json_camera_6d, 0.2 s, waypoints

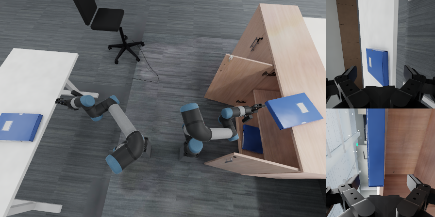R 740 1 1136, 98 -12 14, -7 44 89, 85. L -732 -22 1095, -88 10 46, 45 42 79, 85. Camera 1855, 0 -42 -91
{"right": {"position": [0.740, 0.001, 1.136], "rotation": [0.171, 0.887, -0.429, -0.068, 0.445, 0.893], "gripper": 0.085}, "left": {"position": [-0.732, -0.022, 1.095], "rotation": [0.112, -0.903, 0.414, 0.452, 0.417, 0.788], "gripper": 0.085}}

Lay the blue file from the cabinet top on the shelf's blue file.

{"right": {"position": [0.760, 0.030, 1.096], "rotation": [0.130, 0.899, -0.417, -0.081, 0.429, 0.899], "gripper": 0.085}, "left": {"position": [-0.732, -0.021, 1.095], "rotation": [0.108, -0.904, 0.414, 0.452, 0.415, 0.789], "gripper": 0.085}}
